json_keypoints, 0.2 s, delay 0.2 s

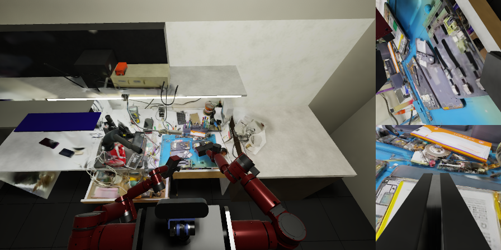R 668 -135 44, 81 26 -53, 31 -95 0, 0. L 467 44 96, 53 -49 -69, -51 47 -72, 78. Camera -70 -20 1186, 64 -1 -77, -2 -100 -1
{"right": {"points": [571.0, -167.2, 107.2, 664.8, -125.9, 44.0, 671.1, -144.9, 44.1]}, "left": {"points": [403.9, 102.6, 179.3, 442.1, 66.6, 60.8, 491.8, 20.5, 131.1]}}

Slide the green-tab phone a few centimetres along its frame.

{"right": {"points": [595.7, -144.6, 107.7, 689.5, -102.9, 44.8, 695.8, -121.9, 44.6]}, "left": {"points": [403.8, 102.2, 178.4, 441.8, 66.1, 60.0, 491.7, 20.2, 130.2]}}
